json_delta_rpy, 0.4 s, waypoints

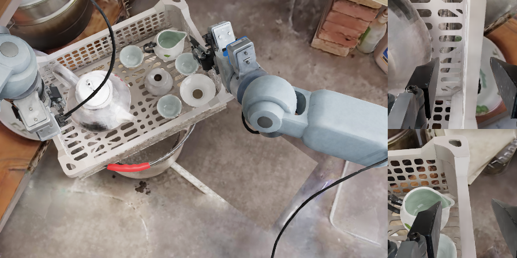R 622 -136 420, 83 13 -55, 14 -99 -1, 45. L 551 223 405, 6 1 -100, -16 99 0, 45. Camera 122 52 1444, 28 -10 -95, -32 -95 0

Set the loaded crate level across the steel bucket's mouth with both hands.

{"right": {"position": {"x": -5.6, "y": 0.0, "z": 22.2}, "rotation": {"roll": -0.6, "pitch": -1.5, "yaw": 0.6}, "grip": 0.45}, "left": {"position": {"x": 2.9, "y": -5.8, "z": 29.4}, "rotation": {"roll": -0.1, "pitch": -0.4, "yaw": -0.5}}}
